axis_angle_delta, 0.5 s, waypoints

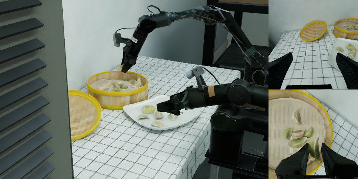R 506 -68 110, 43 7 -90, 51 -84 18, 28. L 174 297 161, 94 2 -33, -3 -99 -16, 99. Camera -156 1245 619, 39 -84 -38, -91 -42 0

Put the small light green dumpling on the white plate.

right position: -6.2 3.9 5.4; rotation: 0.48 -0.77 0.42 6.8; gripper: 2.3
left position: 0.0 0.0 0.0
